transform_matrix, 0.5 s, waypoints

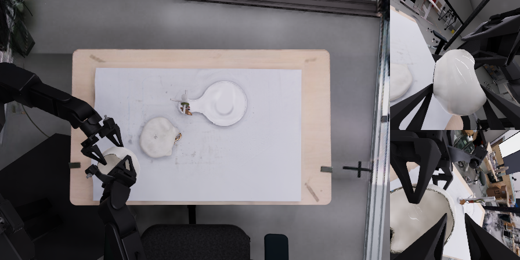R 429 -46 260, 52 56 -65, 76 3 64, 34. L 399 0 206, 4 -98 -19, -72 -16 68, 85. Camera 623 -142 1515, 3 4 -100, 82 -57 0
right matrix: -0.380 0.764 0.522 0.429 0.831 0.033 0.556 -0.046 0.407 0.644 -0.647 0.260; gripper: 0.034
left matrix: 0.694 -0.719 0.040 0.399 -0.112 -0.164 -0.980 0.000 0.711 0.675 -0.194 0.206; gripper: 0.085

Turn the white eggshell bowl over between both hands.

right matrix: -0.278 0.882 0.380 0.403 0.785 -0.020 0.620 -0.089 0.554 0.470 -0.687 0.287; gripper: 0.044
left matrix: 0.675 -0.737 -0.026 0.393 -0.175 -0.126 -0.977 -0.001 0.716 0.664 -0.214 0.208; gripper: 0.045
